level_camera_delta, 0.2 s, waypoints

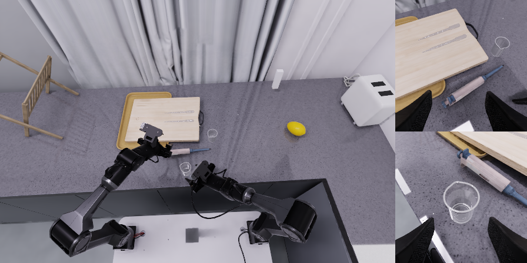R -33 901 326, -66 59 47, 59 2 81, 72. L -154 772 413, 32 70 64, 89 0 -45, 68. Camera 950, -1 86 52, 100 1 0

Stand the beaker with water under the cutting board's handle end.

R485505513503502503501 L474513497497497499501
